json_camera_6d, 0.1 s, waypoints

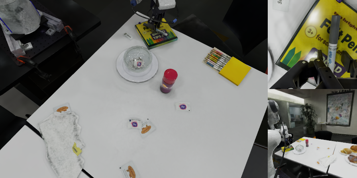R 107 -301 846, -1 44 90, 55 -75 37, 40. Camera 653, 1 -45 -89
{"arm": {"position": [0.107, -0.301, 0.846], "rotation": [-0.833, -0.498, 0.241, 0.553, -0.746, 0.371], "gripper": 0.040}}

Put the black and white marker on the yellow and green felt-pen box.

{"arm": {"position": [0.109, -0.324, 0.802], "rotation": [-0.833, -0.497, 0.241, 0.553, -0.747, 0.369], "gripper": 0.040}}
